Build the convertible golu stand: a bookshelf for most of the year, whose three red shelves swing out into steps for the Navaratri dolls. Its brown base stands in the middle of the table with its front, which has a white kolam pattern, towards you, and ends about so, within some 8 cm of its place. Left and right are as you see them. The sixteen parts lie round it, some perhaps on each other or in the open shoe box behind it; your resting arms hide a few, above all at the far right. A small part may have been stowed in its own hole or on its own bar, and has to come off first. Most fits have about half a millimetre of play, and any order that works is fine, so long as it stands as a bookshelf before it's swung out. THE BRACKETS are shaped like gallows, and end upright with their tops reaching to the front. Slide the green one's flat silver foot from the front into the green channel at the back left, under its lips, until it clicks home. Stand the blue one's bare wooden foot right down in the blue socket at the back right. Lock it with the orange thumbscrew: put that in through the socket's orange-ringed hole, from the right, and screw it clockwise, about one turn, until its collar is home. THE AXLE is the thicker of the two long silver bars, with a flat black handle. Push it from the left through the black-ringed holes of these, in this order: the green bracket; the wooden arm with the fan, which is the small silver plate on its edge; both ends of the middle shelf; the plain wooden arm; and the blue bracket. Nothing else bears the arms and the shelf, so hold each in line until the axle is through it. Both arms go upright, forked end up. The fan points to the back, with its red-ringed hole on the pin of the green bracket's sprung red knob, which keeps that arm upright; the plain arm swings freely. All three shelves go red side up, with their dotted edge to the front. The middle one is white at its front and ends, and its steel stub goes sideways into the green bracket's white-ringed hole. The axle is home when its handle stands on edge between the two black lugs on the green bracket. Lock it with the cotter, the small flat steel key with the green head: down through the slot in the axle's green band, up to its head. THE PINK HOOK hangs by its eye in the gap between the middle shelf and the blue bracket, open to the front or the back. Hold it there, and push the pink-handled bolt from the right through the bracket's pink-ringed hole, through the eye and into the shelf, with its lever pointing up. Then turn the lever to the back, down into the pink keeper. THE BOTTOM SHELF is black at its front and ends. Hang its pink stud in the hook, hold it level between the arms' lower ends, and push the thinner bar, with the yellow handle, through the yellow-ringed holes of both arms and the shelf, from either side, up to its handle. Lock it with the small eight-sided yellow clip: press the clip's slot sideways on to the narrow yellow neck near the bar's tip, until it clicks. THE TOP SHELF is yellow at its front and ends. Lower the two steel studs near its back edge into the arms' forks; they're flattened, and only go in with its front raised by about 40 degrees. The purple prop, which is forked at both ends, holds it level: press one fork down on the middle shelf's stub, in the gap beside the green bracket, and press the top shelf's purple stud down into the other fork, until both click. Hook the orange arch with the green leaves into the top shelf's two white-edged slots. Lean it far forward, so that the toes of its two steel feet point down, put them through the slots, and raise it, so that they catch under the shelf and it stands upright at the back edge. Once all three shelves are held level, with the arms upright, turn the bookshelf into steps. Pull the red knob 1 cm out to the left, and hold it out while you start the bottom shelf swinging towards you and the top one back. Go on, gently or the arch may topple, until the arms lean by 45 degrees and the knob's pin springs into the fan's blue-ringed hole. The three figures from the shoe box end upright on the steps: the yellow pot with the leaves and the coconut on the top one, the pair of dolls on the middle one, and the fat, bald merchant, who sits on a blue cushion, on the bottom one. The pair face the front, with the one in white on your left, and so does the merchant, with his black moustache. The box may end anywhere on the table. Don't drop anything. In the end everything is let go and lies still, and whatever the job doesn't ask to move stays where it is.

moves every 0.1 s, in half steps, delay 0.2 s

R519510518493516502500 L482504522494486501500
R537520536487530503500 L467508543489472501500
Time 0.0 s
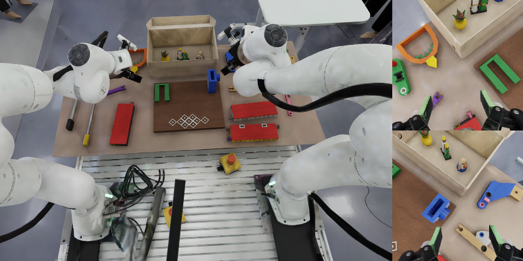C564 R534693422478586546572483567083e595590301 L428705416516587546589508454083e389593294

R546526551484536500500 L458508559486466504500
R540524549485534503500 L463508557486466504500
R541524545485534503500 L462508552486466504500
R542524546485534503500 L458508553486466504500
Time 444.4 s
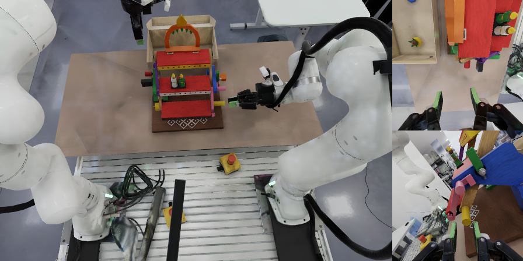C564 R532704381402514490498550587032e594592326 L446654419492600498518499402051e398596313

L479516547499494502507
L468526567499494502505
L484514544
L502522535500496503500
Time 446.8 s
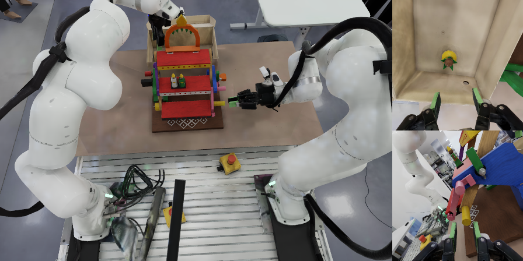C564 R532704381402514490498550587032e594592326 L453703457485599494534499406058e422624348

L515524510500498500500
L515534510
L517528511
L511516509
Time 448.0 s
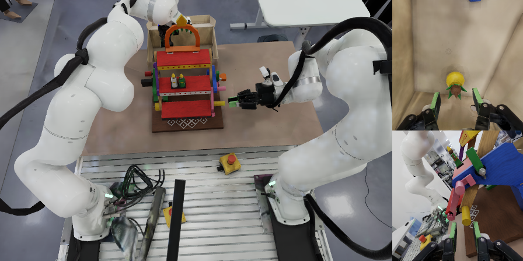C564 R532704381402514490498550587032e594592326 L460717462484599493535499406058e426636355

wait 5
L496520499502502501500
L491538498502506501500
L491542498502506501500
L491528498
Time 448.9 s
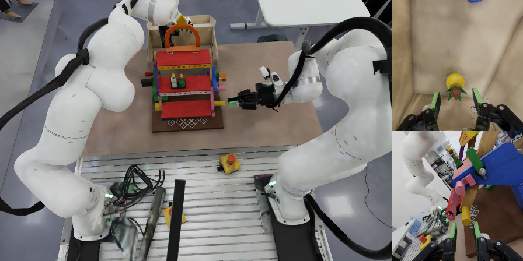C564 R532704381402514490498550587032e594592326 L460720462484599494534499406058e426637355

L494516498503502500500
L494518498
L494518498500504500500
L496508499
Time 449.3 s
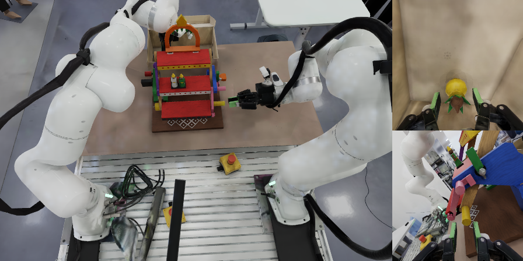C564 R532704381402514490498550587032e594592326 L459726462484599495532500405058e427637355

L496508502
L497512500
L497516500
L497514500
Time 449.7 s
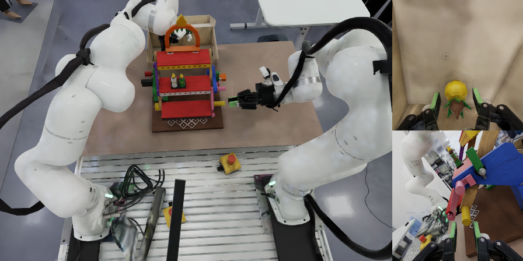C564 R532704381402514490498550587032e594592326 L458728461484598495531500405058e427636355

L500506500501500498460
L500502500501500498460
L500500500500500500460
L498498499500500500460
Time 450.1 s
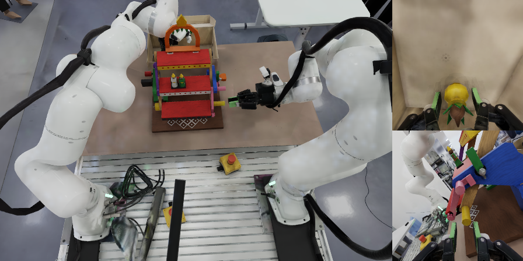C564 R532704381402514490498550587032e594592326 L458731461484599495531500405051e427637355

L500498500500500500460
L500500500500500500460
L500500500500500500460
hold
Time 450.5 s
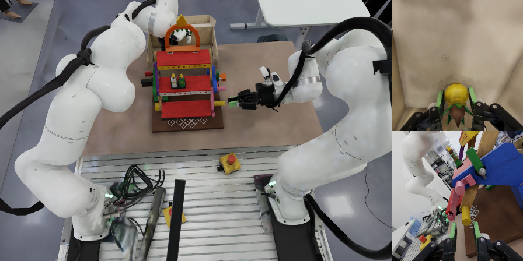C564 R532704381402514490498550587032e594592326 L458731461484599495531500405044e427636354

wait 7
L498452499
L498406499
L497382497
L497400497
L497422500500504500490
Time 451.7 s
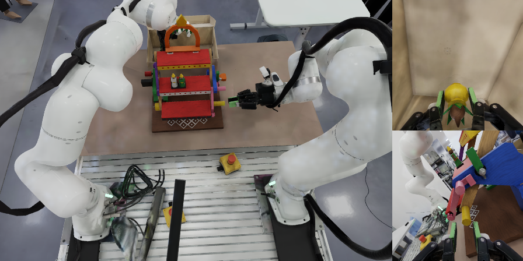C564 R532704381402514490498550587032e594592326 L458718461484599495531500405044e425633353

L494414498500508500490
L482408490499522502490
L475414487499532502490e470458483
L470424486500536500490e464452478
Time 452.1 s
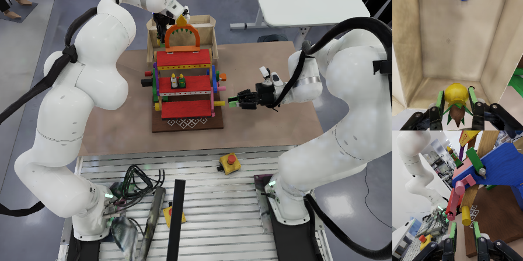C564 R532704381402514490498550587032e594592326 L456699461484599496526501404044e423629351

L466424485500538500490
L467426483498538499490
L473428483499538502490
L470428483499538502490
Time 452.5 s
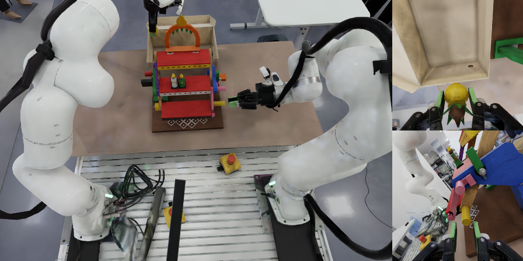C564 R532704381402514490498550587032e594592326 L450682459483599501500501400044e417620347

L470428480499538502490
L476432472498538499490
L478436464500538500490
L483442452500538500490
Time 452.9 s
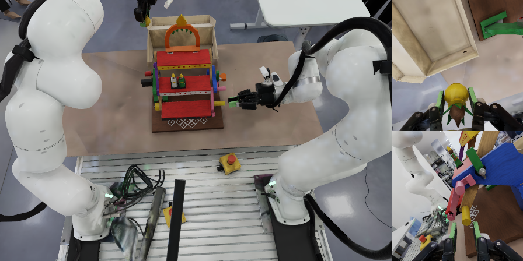C564 R532704381402514490498550587032e594592326 L444666455483598505472500404044e412612340

L488448443500538500490
L497456435500538500490
L502462429500536500490
L512472429500534500490
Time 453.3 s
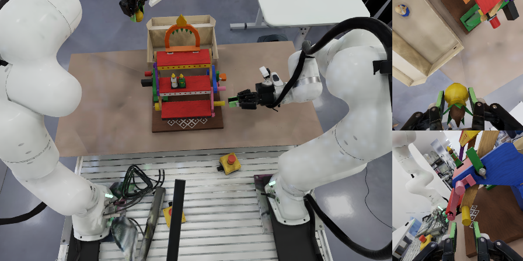C564 R532704381402514490498550587032e594592326 L442653445486599509446500416044e406603329

L518480434500534500490
L516490456500524500490
L522494455500522500490
L529494449500526500490
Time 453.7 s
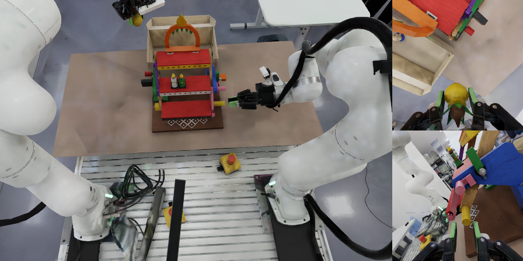C564 R532704381402514490498550587032e594592326 L444647431488598513427500431044e400597317

L531496448500524500490
L527494449500524500490
L528496451498528499490
L534496450498524499490
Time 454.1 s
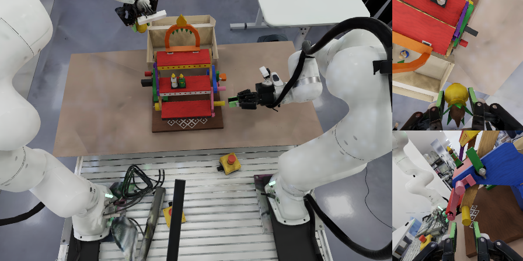C564 R532704381402514490498550587032e594592326 L450645421490598515416500445044e396595309

L534498447500524500490
L535500449500528500490
L534500453500524500490
L539508465498522499490e504498480
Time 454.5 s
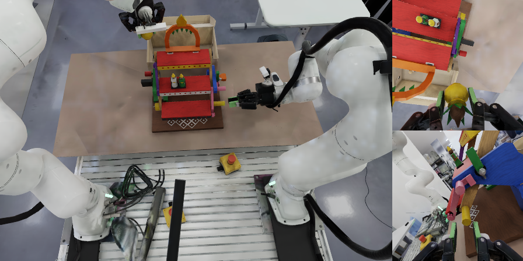C564 R532704381402514490498550587032e594592326 L457644411493598516407499462044e394593304

L550522474498524499490e513500490
L549524479498518499490
L548528493500514500490
L550532505500514500490
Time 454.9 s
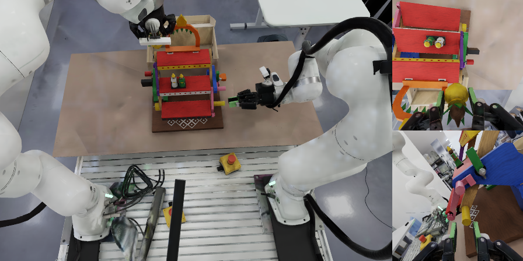C564 R532704381402514490498550587032e594592326 L466646403496599517402499479044e394593300

L543532507500510500490
L536528509498506499490
L531520513498506499490
L539528512498506499490
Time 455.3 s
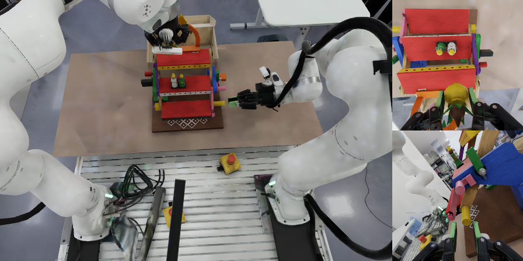C564 R532704381402514490498550587032e594592326 L475652403497598517401499487044e397594303

L528522507
L516510506500502500490
L513508506500504500490
L519516505
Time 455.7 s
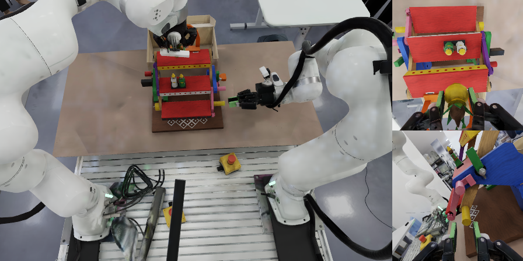C564 R532704381402514490498550587032e594592326 L481657405498599517401500490044e400594307

L518516507500504500490
L513510506
L512508505
L513510506
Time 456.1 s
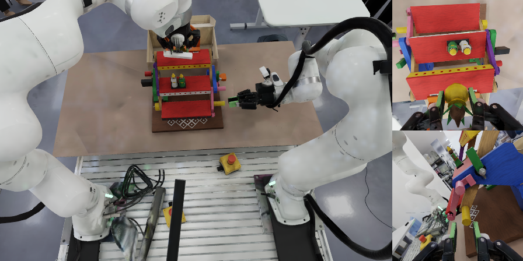C564 R532704381402514490498550587032e594592326 L484659405498598517400499493044e402595308

L513510506498502499490
L510506503
L505502504
L502502501
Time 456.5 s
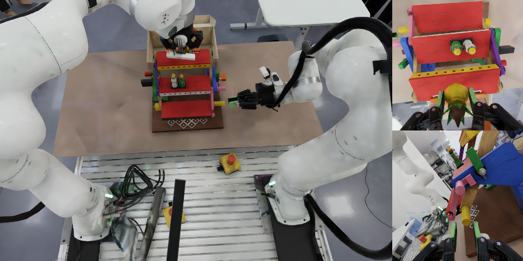C564 R532704381402514490498550587032e594592326 L486661406498598517400499494044e403595309

hold
hold
hold
hold
hold
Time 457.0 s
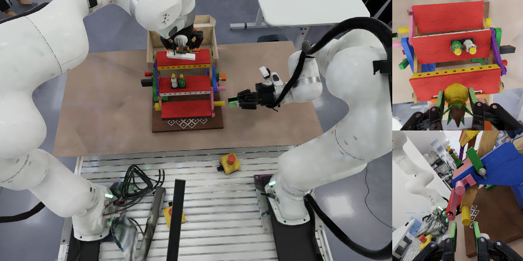C564 R532704381402514490498550587032e594592326 L487661406499599517400500494044e403595310

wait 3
L500504503
L502508507496500499490
L501514506
L500514503
L498508499
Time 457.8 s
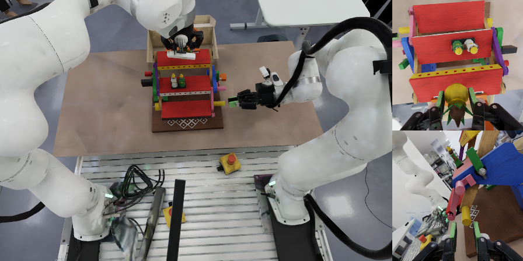C564 R532704381402514490498550587032e594592326 L487662407499599515400500494044e403596310

L498508499
L497512497
L497512497
L497510500
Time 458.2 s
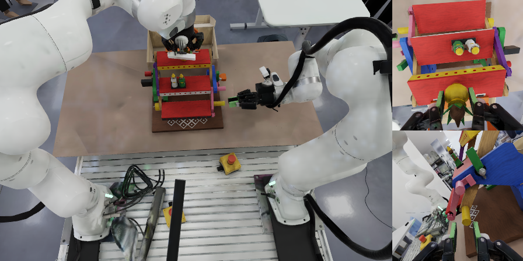C564 R532704381402514490498550587032e594592326 L487665407499599515400500494044e404596311

L497510500
L496508499
L498504499
L497502497
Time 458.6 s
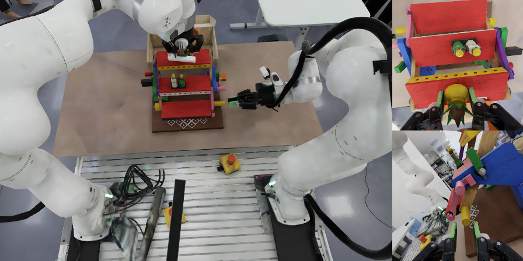C564 R532704381402514490498550587032e594592326 L487667407499599515400500494044e404596311

L497502497
L497502497
L497502497
hold
hold
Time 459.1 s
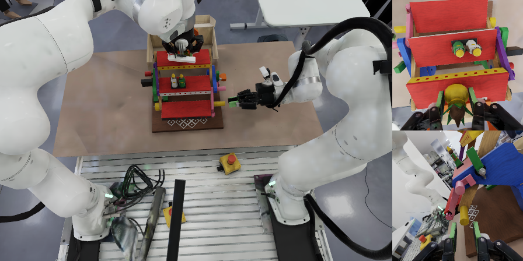C564 R532704381402514490498550587032e594592326 L487667407499599515400500494044e404596311

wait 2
L500500500
L503500500
L503500500500500500516
L503500500500500500516
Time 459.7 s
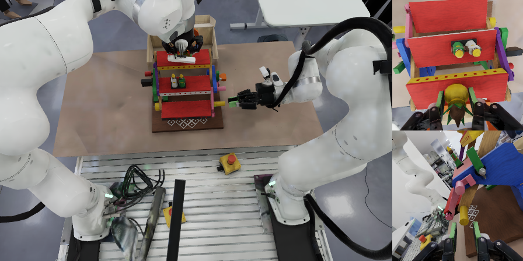C564 R532704381402514490498550587032e594592326 L487667407499599515400500494044e404596311

L502500501500500500516
L503498503500500500510
L503496505
L503498503
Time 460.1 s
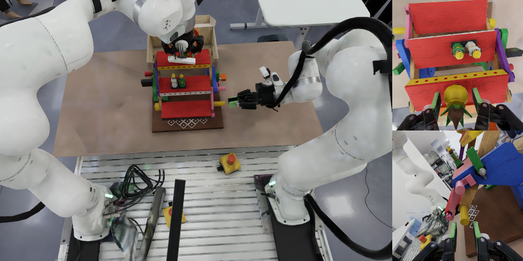C564 R532704381402514490498550587032e594592326 L487667407499599515400500494058e404596311

hold
hold
hold
hold
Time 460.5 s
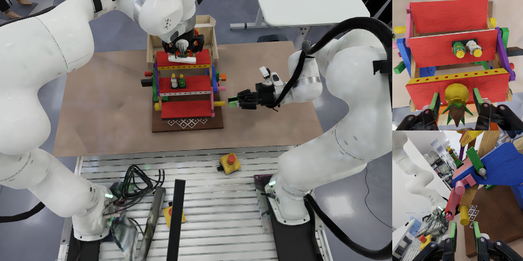C564 R532704381402514490498550587032e595592324 L487667407499599515400500494060e404596311

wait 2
R527464505505496488500 L501472496
R556426508509492479500 L501444493
R556404539513490469500 L496422486
R532424555511490468500 L491426482
R492472572507488472500 L480444478
R477492572505490481500 L468456473
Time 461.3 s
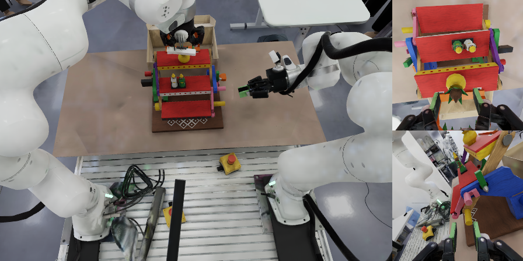C564 R541689386406530487501543590032e598590307 L487656406499599515400500494060e403596310

R475502568506494484500 L460462470
R484500544503496490500 L473476480
R481496544503496490500 L466484482498500496500
R481500554504496485500 L454488483499500494500
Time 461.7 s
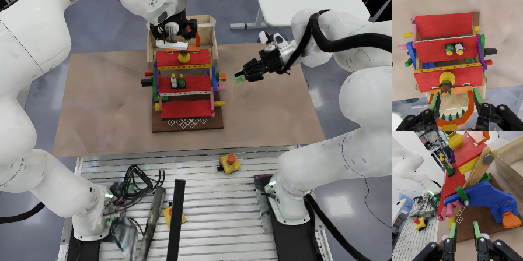C564 R537686400412544483501538592032e596590312 L481646401499599515400500494060e399594305

R471500572505494481500 L435478477502502491500
R476500548503494490500 L459484481501502493500
R486502545503496490505 L461502488499500492500
R484500554505496488505 L451510496499500489500
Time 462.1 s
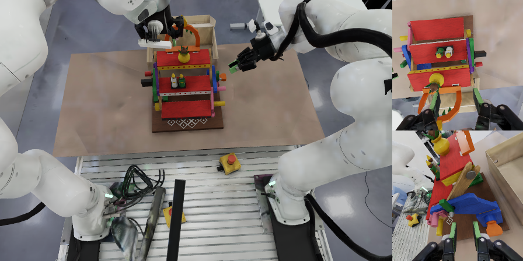C564 R532685411417553482502535594032e593591319 L471642397502599515400503494060e392593297

R469494571506494484505 L430504491502500486500
R476500548503494490500 L448498488502500488500
R484502547503496490500 L458506491501500490500
R481498554504496485500 L451510496500500487500
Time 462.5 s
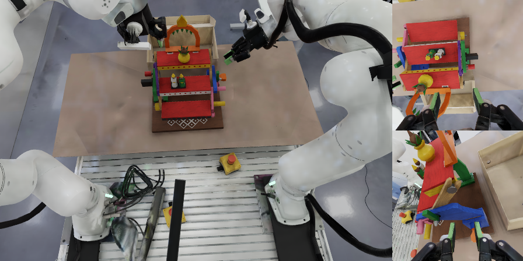C564 R528684421422560481501532595037e590592326 L460642395509598515401510494060e385593289

R469496571505494481500 L428508492501502483500
R476502548502494488500 L449502489502502488500
R484502547503496490500 L460506492501500490500
R484498554505494488500 L453508497502500488500
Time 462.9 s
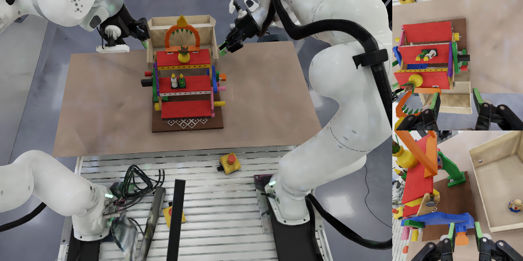C564 R523684432429568481501528596037e587595334 L449643394517597516402519494060e378594281

R469496571506494484500 L430508494503500484500
R477502549502496488500 L449504489502500488500
R484500547503496490500 L460504492501500490500e456514484
R481494554506494487500 L453506497499500489500e446518489
